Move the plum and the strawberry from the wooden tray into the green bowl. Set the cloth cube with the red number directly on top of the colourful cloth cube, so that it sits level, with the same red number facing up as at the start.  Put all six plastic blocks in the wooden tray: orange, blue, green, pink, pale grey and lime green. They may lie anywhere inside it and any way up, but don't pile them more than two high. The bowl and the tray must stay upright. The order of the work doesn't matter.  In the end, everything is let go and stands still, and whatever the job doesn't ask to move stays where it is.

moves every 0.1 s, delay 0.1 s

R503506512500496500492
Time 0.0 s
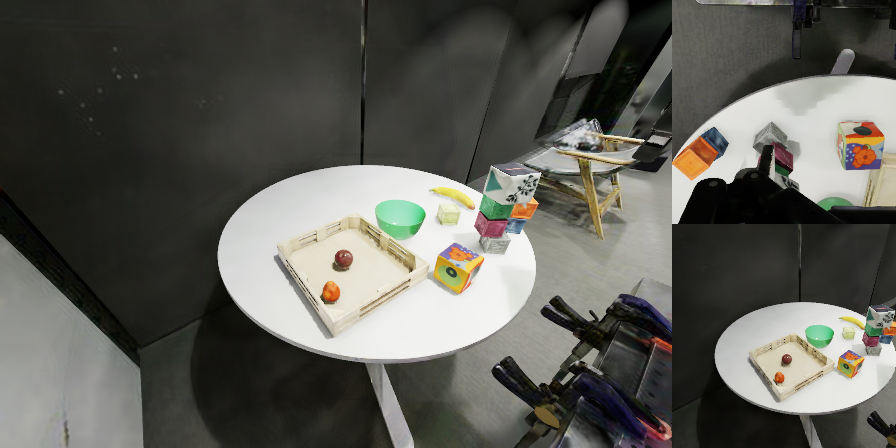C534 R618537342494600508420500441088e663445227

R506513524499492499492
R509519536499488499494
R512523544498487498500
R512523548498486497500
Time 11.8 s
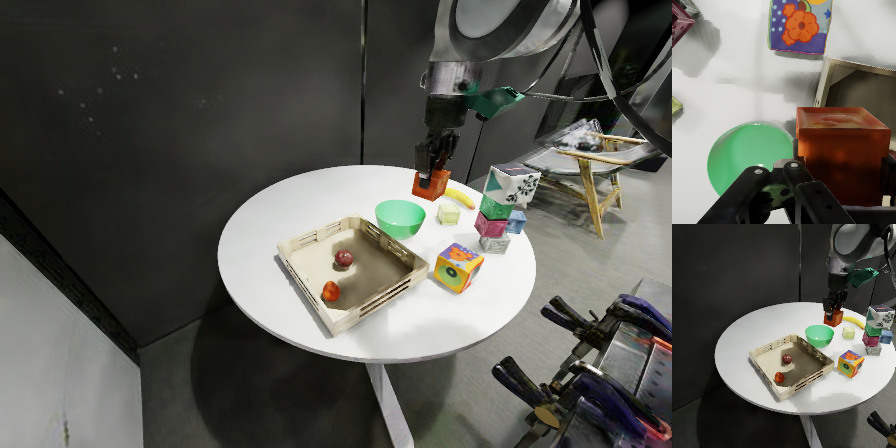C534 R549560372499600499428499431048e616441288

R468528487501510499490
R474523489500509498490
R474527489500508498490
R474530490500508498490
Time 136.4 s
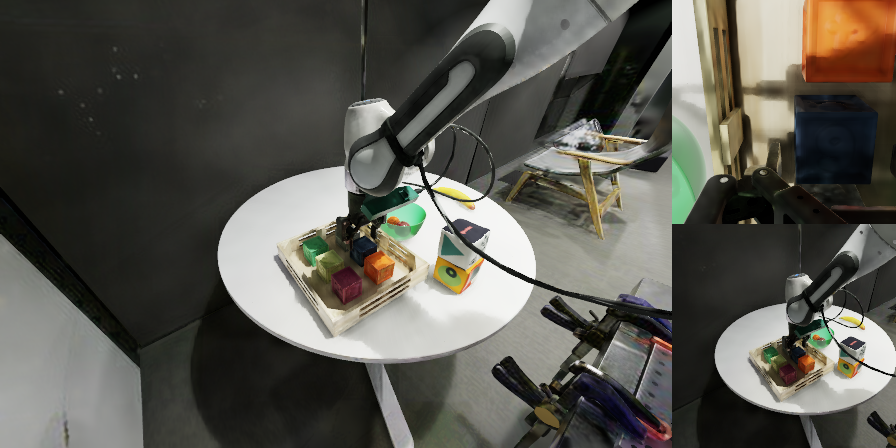C534 R513604378500600500416500447080e588474312

R505433494
R506455492
R507477490
R507493489
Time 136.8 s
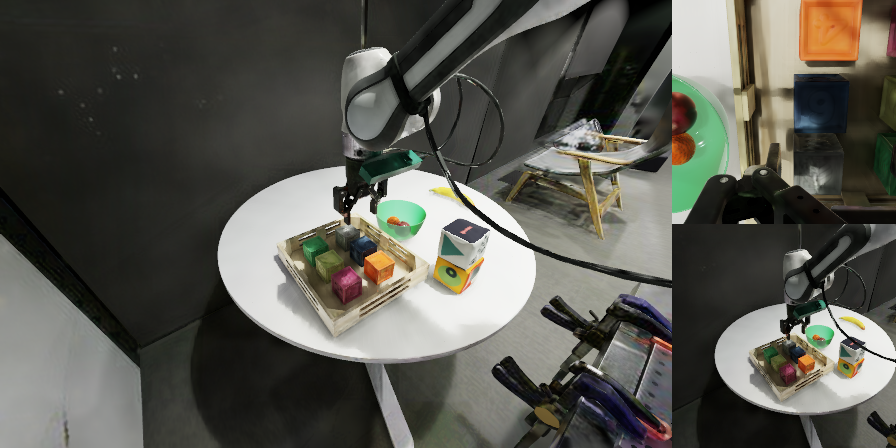C534 R513586379500600501415501447080e592466308

R507501489
R506501490
R505499491
R503498493
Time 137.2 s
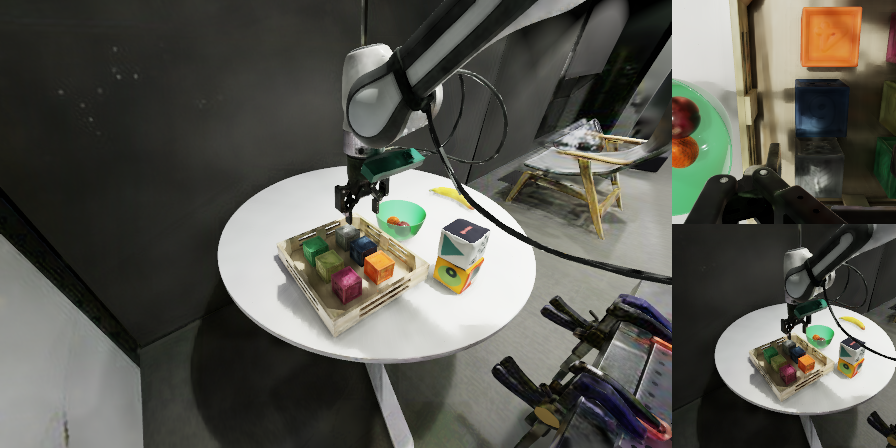C534 R514586378501600500415501447080e592465308

R501496495
R500496498
R499497499
hold
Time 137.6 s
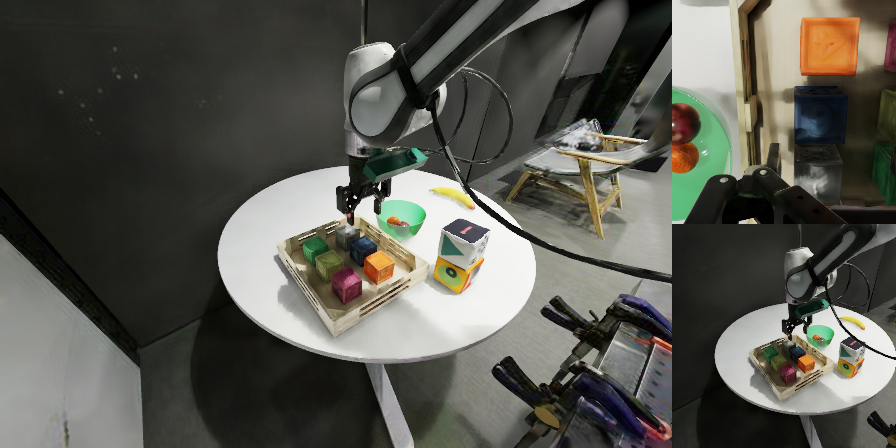C534 R515585377501600500416501446080e593463307

hold
R499502501
R499502501
R499501501
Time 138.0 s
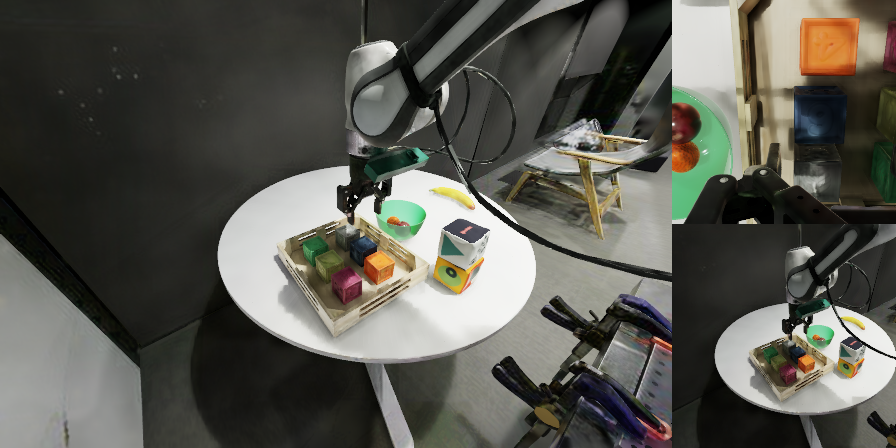C534 R515585376501600500416501446080e593463307

R498501501
R498501501
R499501501
R499501501
R499501501
R499501502
R499501502
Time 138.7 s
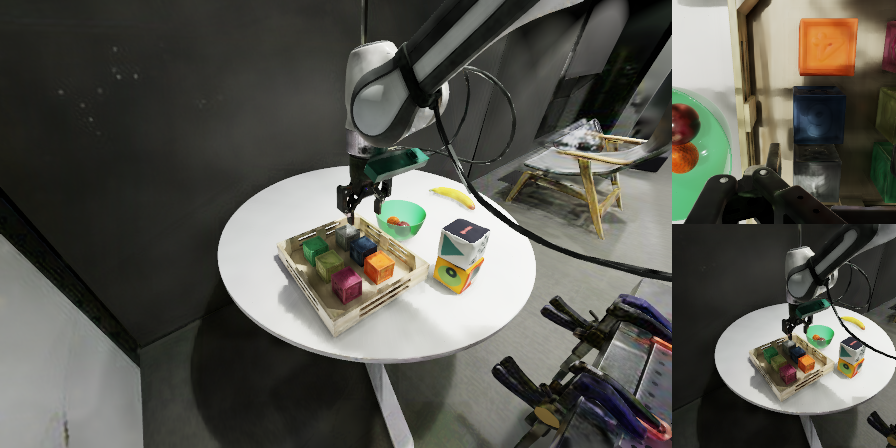C534 R515585376500600500415500447080e593463307

R499501502
R499501502
R499501501
R499501501
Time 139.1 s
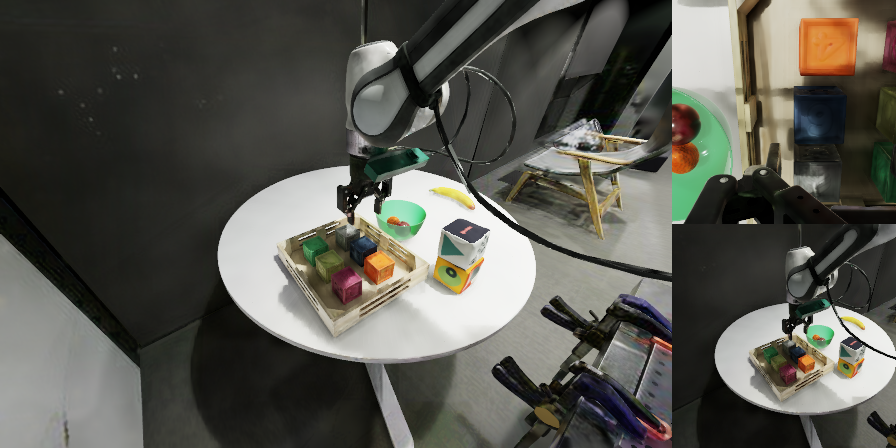C534 R515585376500600500415500447080e593463307

R498501501
R498501501
R498501501
hold
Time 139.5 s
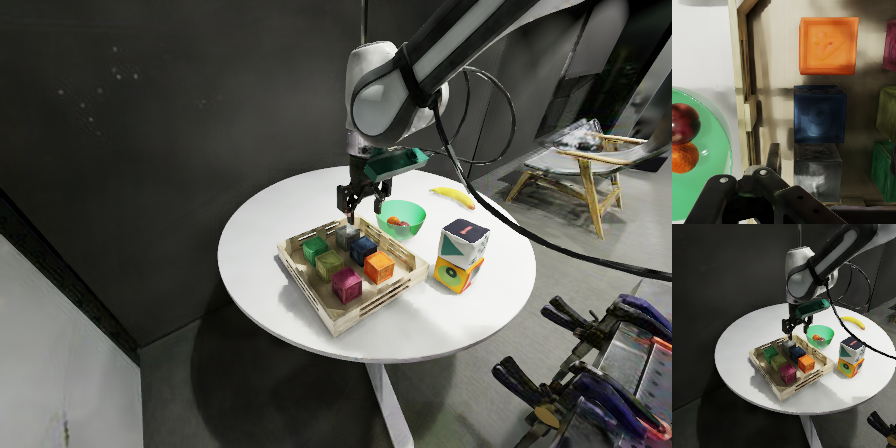C534 R515585377500600500415500447080e593463307

done
